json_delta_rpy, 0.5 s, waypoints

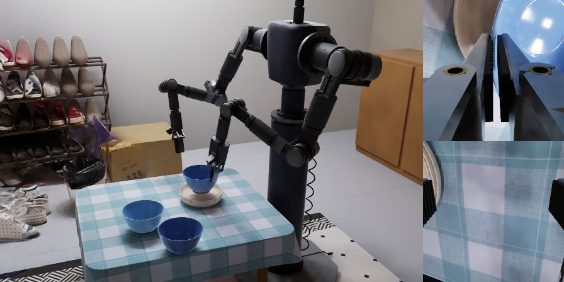R 437 -290 142, 1 37 -93, 0 -93 -37, 73. L 382 20 131, 8 -25 -97, 33 -91 26, 3. Camera 997 1671 944, -33 -88 -34, -94 35 0

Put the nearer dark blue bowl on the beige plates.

{"right": {"position": {"x": 0.1, "y": -0.1, "z": 0.0}, "grip": 1.00}, "left": {"position": {"x": 2.6, "y": 3.3, "z": -21.5}, "rotation": {"roll": 0.5, "pitch": -0.2, "yaw": -0.1}, "grip": 0.47}}
